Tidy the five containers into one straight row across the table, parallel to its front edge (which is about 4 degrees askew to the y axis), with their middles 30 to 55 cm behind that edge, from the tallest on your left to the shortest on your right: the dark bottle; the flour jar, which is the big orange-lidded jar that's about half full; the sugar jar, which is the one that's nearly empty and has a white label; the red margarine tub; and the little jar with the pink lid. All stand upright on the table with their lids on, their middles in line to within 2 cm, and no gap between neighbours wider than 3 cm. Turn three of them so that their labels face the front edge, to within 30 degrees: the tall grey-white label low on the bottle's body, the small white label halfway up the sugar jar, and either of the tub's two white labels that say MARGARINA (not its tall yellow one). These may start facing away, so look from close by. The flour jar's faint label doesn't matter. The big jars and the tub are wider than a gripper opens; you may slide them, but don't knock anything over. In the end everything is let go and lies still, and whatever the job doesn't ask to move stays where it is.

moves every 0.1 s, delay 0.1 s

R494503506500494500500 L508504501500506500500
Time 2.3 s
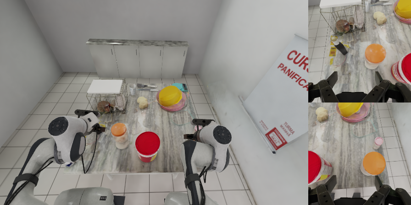C546 R574687353504589545600498496088e549637205 L419681361499586551600504496088e432640208

R488506511500489500500 L515508502499513500500
R479511520501480501500 L527514504499522500500
R471515527501474502500 L537518506499530498500
R464518531501469503500 L545522508498535497500
R460519532501467503500 L550523509498538497500
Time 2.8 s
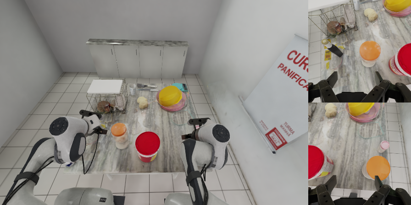C546 R570690357497589545599496514088e555634208 L424685361507587549597505477088e426639209

R457518531501466503500 L551523509498539498500
R457516529501466503500 L551523510498539498500
R457514525501466503500 L550523510498538499500
R457512522501467504500 L549521510498538499500
R457512517501467504500 L548519511498538499500
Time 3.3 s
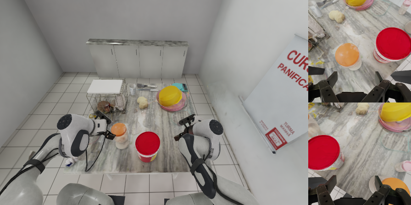C546 R555699365477589540584497554088e571626219 L441695363529588537576503435088e408634218

R458512514501467503500 L547517512498538499500
R459513509501467503500 L546517513498538500500
R459513506501467503500 L546518514498538500500
R462518502501468503500 L544523514499536501500
R464522499500469503500 L542528514499535501500
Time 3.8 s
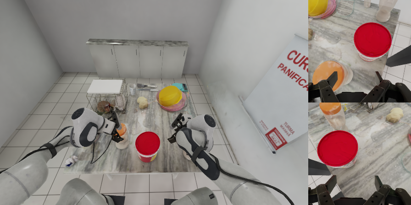C546 R540706366461588527555498584088e582622233 L457704365542589518537501407088e397626237

R468531497500472503500 L537536513499531501500
R472538496499475503500 L534543513499528501500
R476540497499479502500 L529545512499524501500
R480541498500482502500 L525544512500521501500
R484533500501486502500 L520534511500516501500
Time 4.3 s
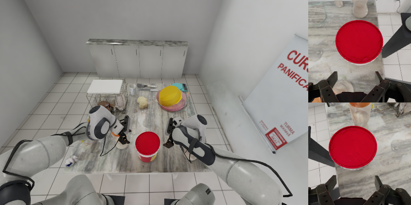C546 R530719363453587511524500597088e586618247 L470719367545589500500499400088e398618260

R487526501501490502500 L515525511501513501500
R491514501501494502500 L510512510501508501500
R493505502501497502500 L507503509501505500500
R494499503501499502500 L505497507
R495497503502499503500 L504495506
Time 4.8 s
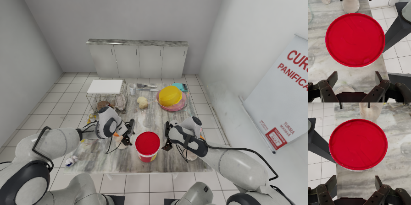C546 R527728362453588505513501599088e585616256 L473728368542591494488499401088e405615272

R495496503502500503500 L504495505
R495496503502500503500 L504496504
R495497502 L504497503
R496498501 L503498502
R497498500 L502499501
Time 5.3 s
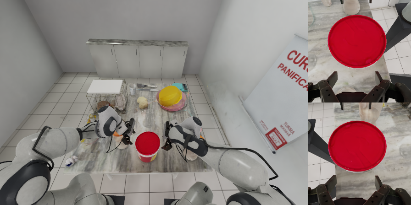C546 R527728363451587506513500599088e585616256 L474727370543590494487500401088e405615272

R498499500
hold
hold
hold
hold
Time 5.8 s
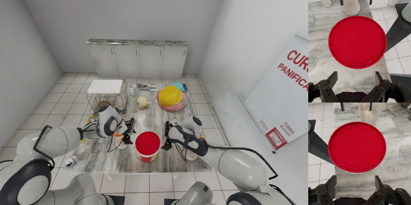C546 R526727363451587507513500599088e586616256 L474727370543590494487500401088e405614273

hold
hold
R500514499 L500515500
R499529500 L499530500
R500533499 L499535500
R502544499 L499544500
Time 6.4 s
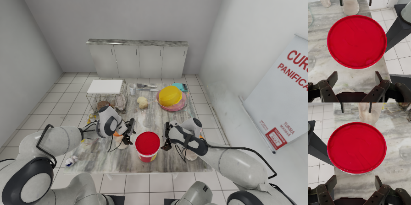C546 R525730363448585508513499599088e586616258 L474730370544589493486499401088e407614275

R503550501498500496500 L500549499
R504548502498499496500 L500546499
R505547503498499495500 L500545498
R504544504499499494500 L501542498
R500531506499500494500 L505531497
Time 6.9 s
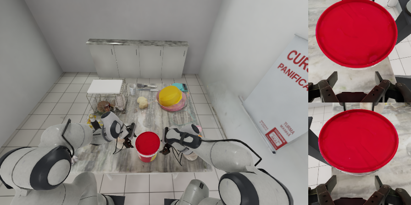C546 R524744362446584507513500599088e584615269 L475744370545589492486499401088e416613284

R496519507500500495500 L508521496502499502500
R493508508500499495492 L510510496502499502492
R493501510500499496492 L511503496501499501492
R495499510500500497492 L509501497501499500492
R497500509500501497500 L508500497
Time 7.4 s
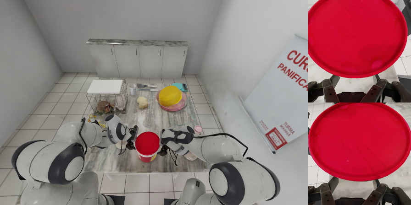C546 R520750362448585506512501599080e579614276 L479750370543590493485499401080e424612288

R496501508500501497500 L509500498
R494501507500500497500 L511499497
R491500507500500497500 L514499497
R487499506 L517499496
R482499506 L522499495
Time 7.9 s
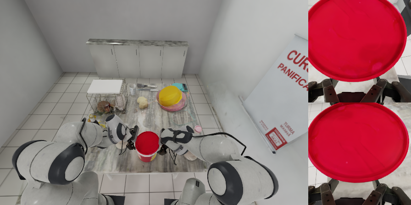C546 R520750363449586508514499599080e578614277 L479750370543590493485499401080e424612288

R477498505e476496510 L528498493
R477493504498498498500 L527493492
R477488501498497498500 L526488491
R477476500498497499500 L526476490
R477465499498497500500 L526465489
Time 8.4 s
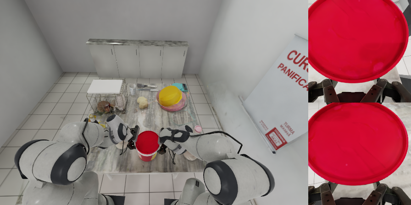C546 R520750365451587509516498599080e575613277 L479750371541591495486500401080e425612288

R477455498498497501500 L527454489499499496500
R478448498498497503500 L528444488499499494500
R477454496499497504500 L528449487499499492500
R477463495499497505500 L528457486499500491500
R477474493499498504500 L528468484499500491500
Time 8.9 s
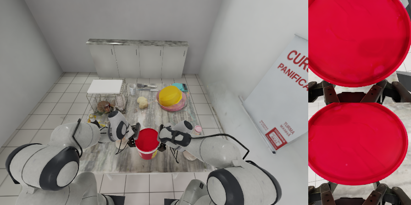C546 R520741367453588509515498599080e576613272 L479743372537593495487500401080e421612284

R477481491498498503500 L527476483499500493500
R477485491497498502500 L527480482499500494500
R477487490497498501500 L527481482499500495500
R477487490497498501500 L527481482499500495500
R477487490497498501500 L527481482499500495500
R481487495496494501500 L531480483498497495500
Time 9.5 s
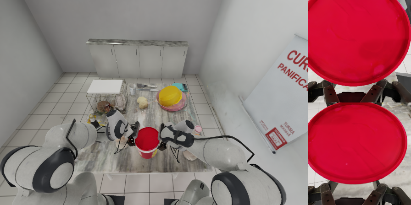C546 R520739367452587510515497599080e578613270 L479741373539592495487500401080e418612283

R485488499496490501500 L535479485498493494500
R491487508496485501500 L540477488498487494500
R495487515496480500500 L544475491498483494500
R497488524496475498500 L547472497500478494500
R497490530496472497500 L548471502501474494500
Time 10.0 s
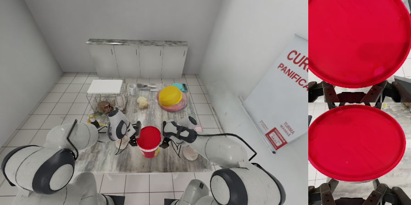C546 R523736371449586504505498600080e576614273 L483740372539592496497497400080e419612283

R495492534496470496500 L548470507502472493500
R493495536496469495500 L547470512503471493500
R490499538496468493500 L546472516503470494500
R488504538495467492500 L544474520503469495500
R486510535494468493500 L544478522503469496500
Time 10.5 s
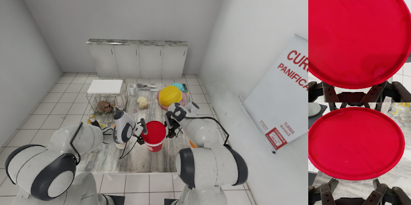C546 R532730387451587492474494597080e553615289 L493735376539592508527497404080e422611281

R487514532492468495500 L545482524504470496500
R490515527492470498500 L549482526505471497500
R492511523491471500500e486543558 L551480528505472497500
R495508518491471502500e499537550 L553479529506472498500
R497506513491471502500 L554478529507473498500
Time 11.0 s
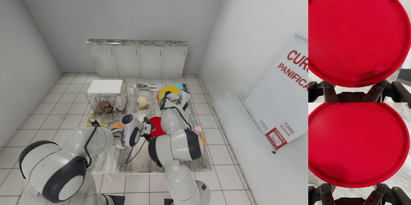C546 R535733404466592479441497581080e531629310 L503735379534592520560495420080e431611282

R501505505491471501500 L559478525507473498500
R505505498490471499500 L561478522507473497500
R509507489490472498500e514519524 L563478517507474497500
R513510481489473497500e531507517 L564479514508475496500
R509510476488480498500 L552480516507482496500
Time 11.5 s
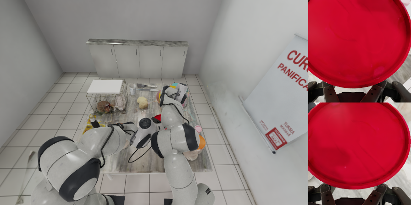C546 R541732414476593471418496556080e534637321 L519734380522593530583498445080e441612285

R510509472489482500500 L549482515507484496500
R510507469490484501500 L545483516507486496500
R508506467491485501500 L542484514507487496500
R508508465491488501500 L538487514507490496500
R507510465491490501500 L532490516506492497500
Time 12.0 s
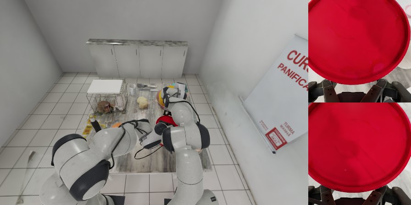C546 R547734415485593466408499539080e547637325 L532734377515592535593499463080e448614287

R504514464491491500500 L527492516506493497500
R502515464491492500500 L523491517506494497500
R501516465491494500500 L519492518506496497500
R500516465491495499500 L516492519506498497500
R500516465491496499500 L515492520506498497500
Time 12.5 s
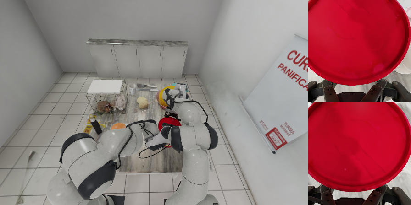C546 R549736414487593465405498532080e554636325 L538737375512592537595500470080e453615288

R499515465490497499500e513497496 L514491520506499497500
R500515465490497499500e515497497 L514491520506499496500
R500515465490498499500 L513491521506500496500
R501514466490499499500 L513488522506501496500
R501512467490500498500 L512486523506501496500
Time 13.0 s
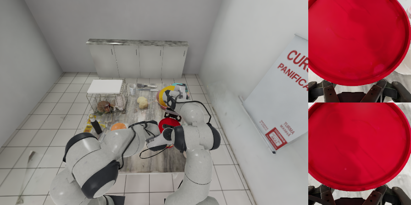C546 R549739414486593465404497529080e557636325 L538740374510592537596500472080e455616289

R501511467490499497500 L512485523506501496500
R500510467490499497500 L512484523506501496500
R500510467490499497500 L512484523506501496500
R500510467490500497500 L512484523506501496500
R501510467490500497500 L512484523506501496500
R501510467490500497500 L512484523506501496500
R502515465489500496500 L513488521506501495500
R503519464489500496500 L514493520505501494500
R504524462489500495500 L516498518505501493500
R505528461488500494500 L516502517505501492500
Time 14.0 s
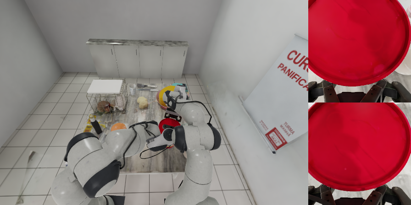C546 R550740414487593466404497529080e558636325 L539741374511592537596500472080e457617290

R504532462488500495500e515504503 L515507518505501493500
R502535462488500496500e517507505 L512509518505501493500
R500532464488500497500 L510505520505501494500
R499528465489501498500 L509500521505501495500
R498524466489501498500 L508495522505501495500
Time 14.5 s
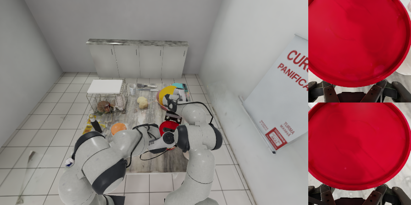C546 R551747412490593465404500529080e561637326 L541749373513592536596498472080e461619292

R498521467489500498500e515505502 L508491523506501495500
R497520467489500497500e517505502 L508491523506501495500
R497522466489500498500 L508493522505501495500
R498524466489501498500 L508495521505501495500
R497526465489501498500 L508498521505501495500
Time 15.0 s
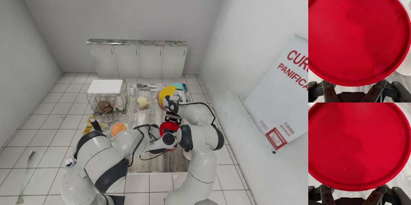C546 R552749413490593465404501529080e564638326 L541751373513592537596498472080e462620293

R498524470489500498500 L506501515505501496500
R498523474488500498500e517516510 L503503509504500496500
R499521478488500498508e519519512 L501506504504500496500
R500519482488500499508 L500508499503500496500
R503517490489501500508 L496502494503500498500
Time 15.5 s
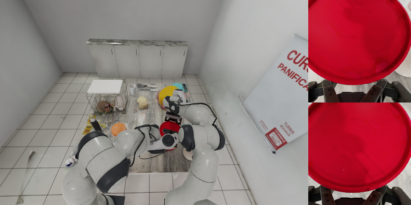C546 R552751413491593465404502528084e566640327 L541752374514591539596497471080e463620293

R508512500491502501500 L492494488503500500500
R511507509493502500500e518533519 L491488490503500501500
R513505516494502499500e518536521 L490485491
R512491514495502499500 L491485493
R511478509496503499500 L492485495
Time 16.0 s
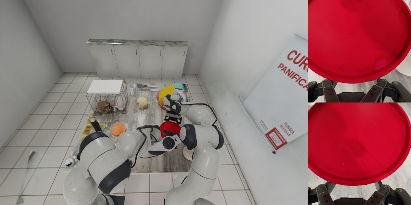C546 R552750415490591460404501526088e569645331 L541753373512590541596500471080e465621292

R510468503496503498500 L493487495
R510473499496503498500 L493489494
R509470496496503497500e512502498 L494490496
R509467494496503497500e513500497 L495490498
R510462493496503497500 L496490501
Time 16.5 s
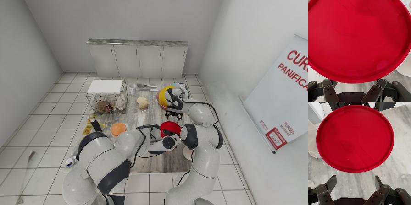C546 R552738418489591459404500526088e569646332 L540752373512590541596500471080e464620292

R512471494497503497500 L496490501
R514469495497503497500 L498490506
R513468496497503496500 L500490511
R513463497496503497500 L502491515
R512471497496503497500e507510505 L502493513
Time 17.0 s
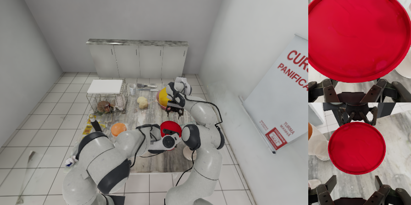C546 R552723418489591459404500526088e570644330 L540751375512590542596500471080e464620292

R513483501497503497500e507516509 L505496517
R513496505497503497500 L508498520
R514506507496504498500 L509499523
R515512508496504498500 L510500523
R514514508496505498500 L509500520
